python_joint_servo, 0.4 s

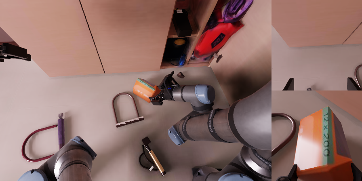R joints -54 -113 -145 30 105 -16, 440 -96 48, 38 58 -72, 84 -55 0, 84. L joints -44 -53 -111 -86 69 41, 373 384 408, 47 -2 -88, 1 -100 3, 88. Camera 72 -8 754, 48 2 -88, 1 -100 -1
right.servo_j([-0.950, -1.968, -2.536, 0.524, 1.827, -0.277])
right.gripper.move(0.084)
left.servo_j([-0.775, -0.919, -1.944, -1.503, 1.212, 0.708])
left.gripper.move(0.088)

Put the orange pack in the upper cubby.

right.servo_j([-0.946, -1.850, -2.532, 0.404, 1.823, -0.271])
right.gripper.move(0.045)
